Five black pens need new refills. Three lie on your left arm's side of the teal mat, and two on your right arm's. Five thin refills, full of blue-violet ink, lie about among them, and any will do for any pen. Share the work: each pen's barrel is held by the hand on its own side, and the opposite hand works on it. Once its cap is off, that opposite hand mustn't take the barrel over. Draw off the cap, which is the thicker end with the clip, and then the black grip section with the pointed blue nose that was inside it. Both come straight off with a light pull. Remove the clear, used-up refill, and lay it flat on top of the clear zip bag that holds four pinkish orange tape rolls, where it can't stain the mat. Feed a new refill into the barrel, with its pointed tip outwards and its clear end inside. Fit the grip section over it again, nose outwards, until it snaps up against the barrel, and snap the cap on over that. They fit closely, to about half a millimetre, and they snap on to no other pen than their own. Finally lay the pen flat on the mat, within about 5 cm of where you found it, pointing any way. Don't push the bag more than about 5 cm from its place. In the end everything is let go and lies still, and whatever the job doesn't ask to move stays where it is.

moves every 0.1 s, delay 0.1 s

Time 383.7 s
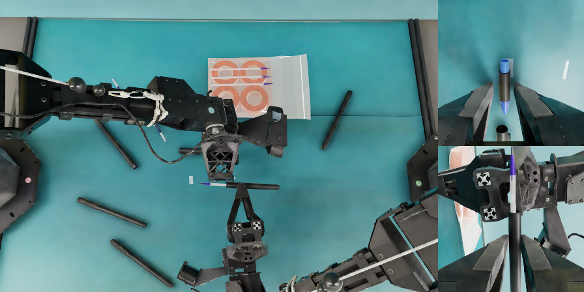C573 R514677287492499600499400499008 L507703309512599500499500400017

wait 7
L500488500
L500475500
L496453492
L496431486500501498500
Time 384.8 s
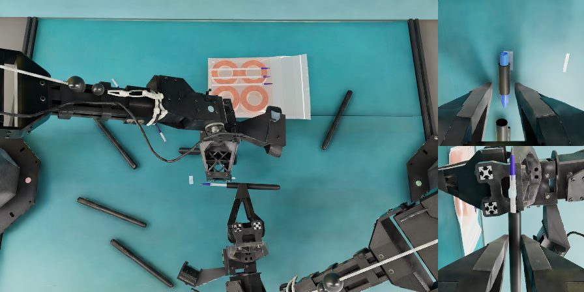C573 R514677287492499600499400499008 L505701309508600499499499400018

L494421473501502498500
L490422462501504498500
L492443447501504498500
L496460440500504498500
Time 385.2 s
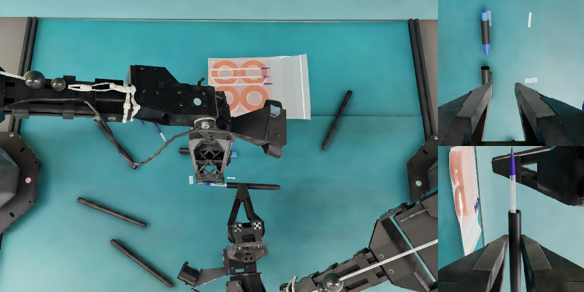C573 R514677287492499600499400499008 L501680302507600499498499400018

L500485453500503497500
L502499470500502497500
L502505488501500497500
L500509495
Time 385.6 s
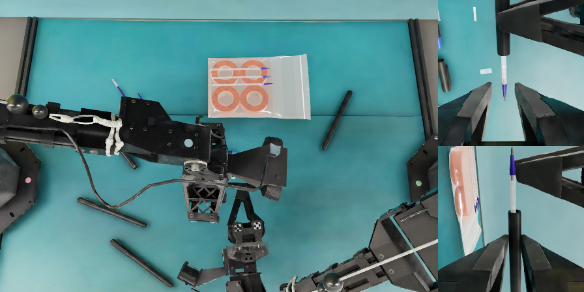C573 R514677287492499600499400499008 L500677288508600499495499400018

L501506496
L501502496
L501501495
L500500496
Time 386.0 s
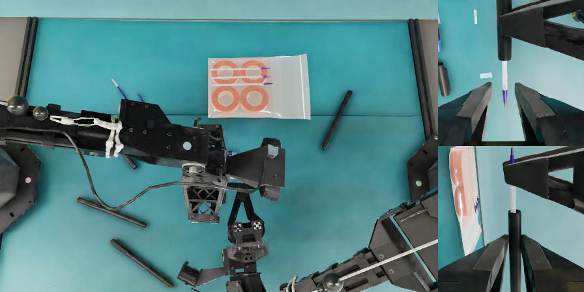C573 R514677287492499600499400499008 L500679288509600499496500400018

L500500496
L500500496
L500500496
L500501497
hold
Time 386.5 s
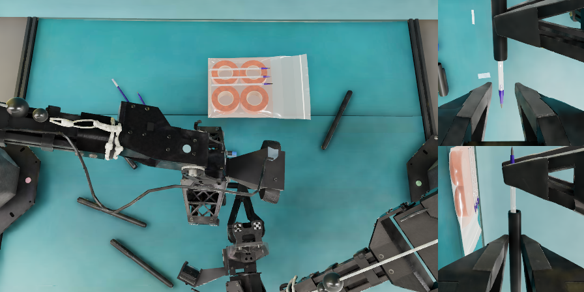C573 R514677287492499600499400499008 L500679287509600500495500400018

hold
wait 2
L501499502500500500493
L502498505500500499493
L502498504499500499483
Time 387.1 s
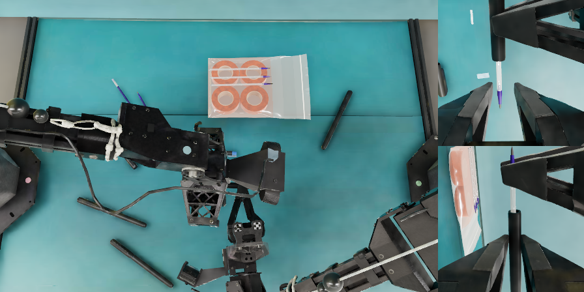C573 R514677287492499600499400499008 L500679287509600500495500400016

L502498503500500499486
L501498504
L501498502
L501498502
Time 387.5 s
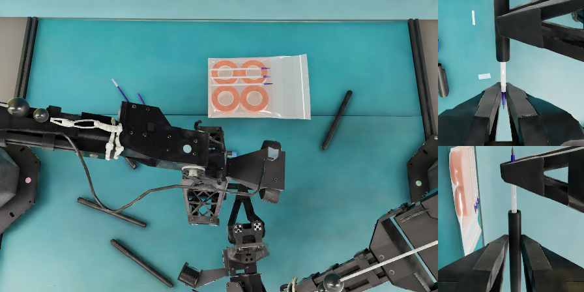C573 R514677287492499600499400499008 L500679287509600500495500400001

L501498502
L489498502
L478498503
L467497503
L463496503
L460496504
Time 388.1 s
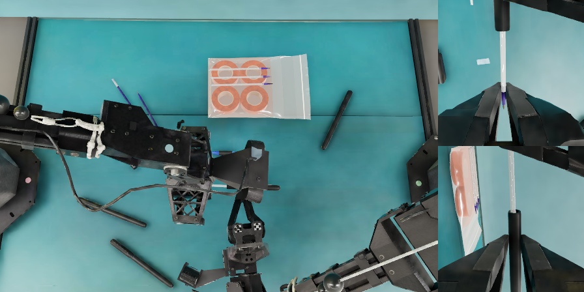C573 R514677287492499600499400499008 L493680288509600500495500400001

L460496504
L460496505
L461496505
L478498524
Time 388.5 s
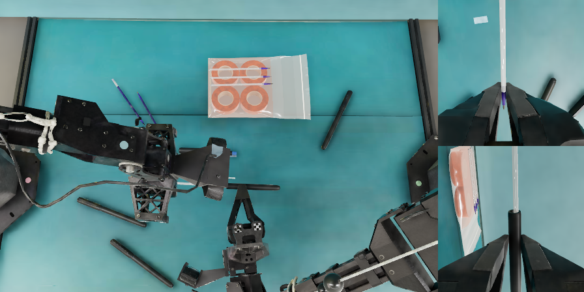C573 R514677287491499600499400499008 L479679289509600500495500400001

L495499541
L515506556
L528510561499497501500
L540514560499496500500
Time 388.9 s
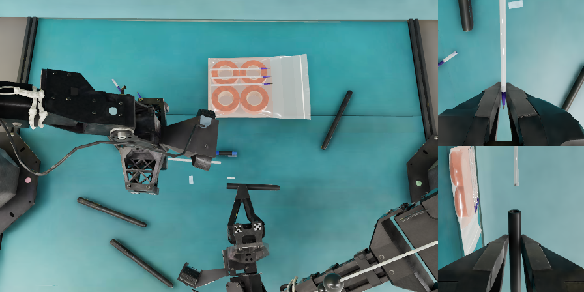C573 R514677287492499600499400499008 L478679302510600499494500400001

L544516557500496500500
L546516556500496500500
L546517556499497500500
L543516554499497499500
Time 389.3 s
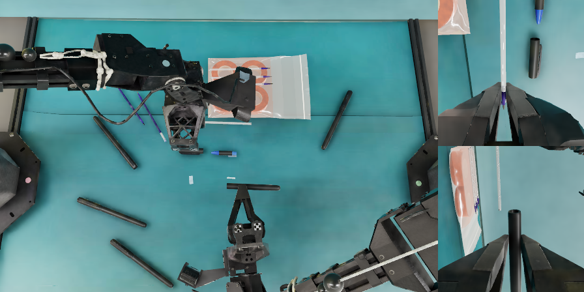C573 R514677287492499600499400499008 L494685321509600499498500400001

L541515552500497499500
L529518536
L518520523
L509518511
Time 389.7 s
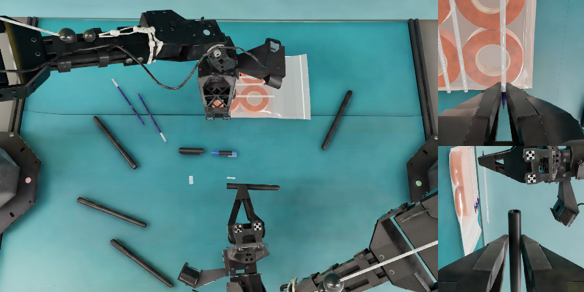C573 R514677287492499600499400499008 L505693336509600499501499400001

L506514506
L504506504
L503501503
L502499502
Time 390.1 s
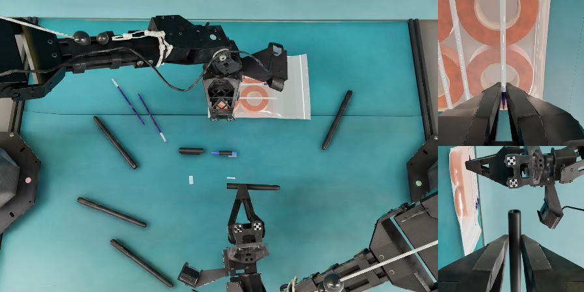C573 R514677287492499600499400499008 L507698337509600499500499400001

L502499502
L501499503500499499514
L501499503500499499511
L501498502500499499508
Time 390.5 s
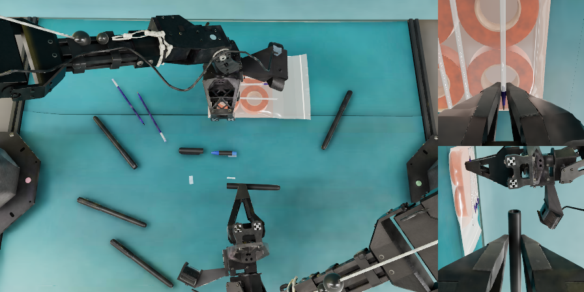C573 R514677287492499600499400499008 L507698337509600499500499400006

L500499502
L499499502
hold
hold
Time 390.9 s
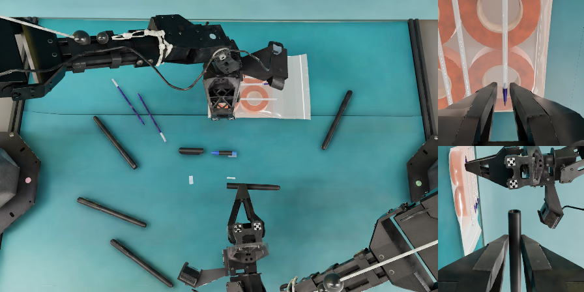C573 R514677287492499600499400499008 L507698337510599499501499400010

hold
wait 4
L497488500500500500506
L495477500500499500506
L484478501499483500500
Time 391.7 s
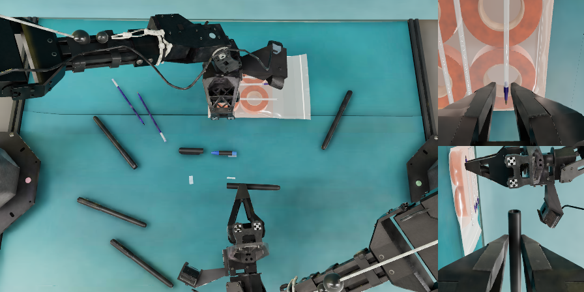C573 R514677287492499600499400499008 L507697338509600499501499400013

L475482502499467500500
L465490502499457500500
L459496502498455501500
L457498502498455501500
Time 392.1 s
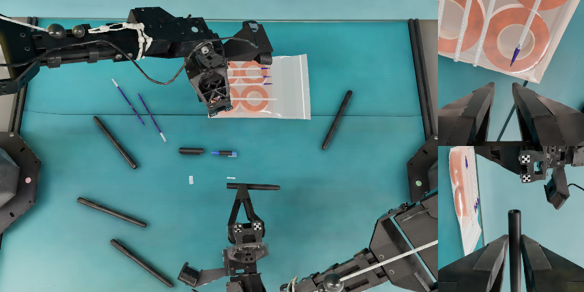C573 R514677287492499600499400499008 L497693338508600501542497409014

L457499502499455501500
L457500502499455501500
L457501502499455501500
L455502501498455501500
